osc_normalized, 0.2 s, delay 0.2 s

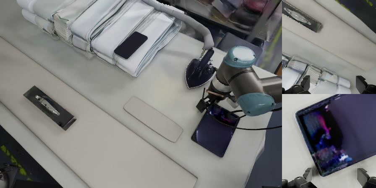R 382 -298 5, 0 0 -100, -57 82 0, 87. L 380 582 430, 49 1 -87, -1 100 1, 88. Camera 20 -53 686, 51 7 -85, 7 -100 -4

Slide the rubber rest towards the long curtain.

[-0.036, -0.012, 0.000, 0.000, 0.000, 0.000, -1.00, 0.000, 0.000, 0.000, 0.000, 0.000, 0.000, -1.00]
